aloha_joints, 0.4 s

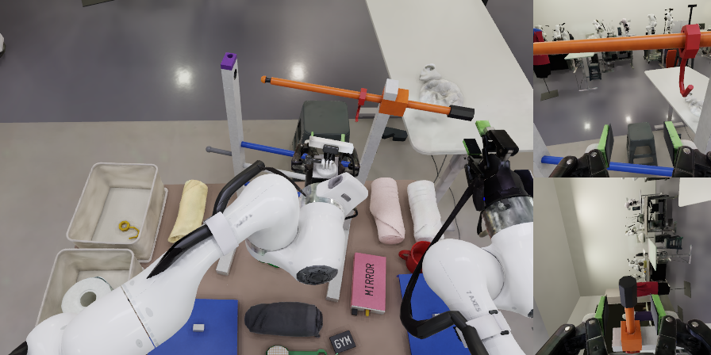R joints 5 -42 1 -138 42 188 50, 510 -428 604, 100 2 -1, -1 1 -100, 53. L joints -49 11 -5 -83 85 135 -91, 573 -150 519, 98 -16 -13, -16 -99 5, 61. Camera 3 -10 1233, 55 0 -84, -1 -100 0
[-0.849, 0.195, -0.089, -1.457, 1.491, 2.365, -1.594, 0.70, 0.089, -0.734, 0.023, -2.411, 0.738, 3.274, 0.870, 0.61]

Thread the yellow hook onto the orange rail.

[-0.817, 0.115, -0.077, -1.574, 1.385, 2.341, -1.600, 0.69, 0.089, -0.734, 0.023, -2.411, 0.738, 3.274, 0.870, 0.62]
